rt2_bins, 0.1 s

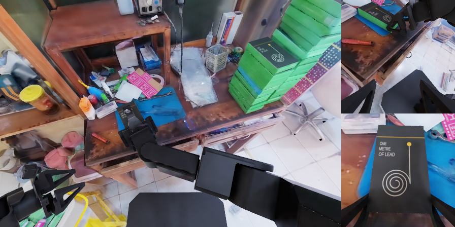R 493 167 26, 60 32 -74, 50 -86 3, 83. L 293 320 83, 58 -64 -50, -58 -76 30, 68. Base. Camera 218 27 581, 53 1 -85, 0 -100 -1

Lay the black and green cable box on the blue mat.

0 128 128 128 129 129 127 1 128 128 128 128 128 128 78 128 128 128
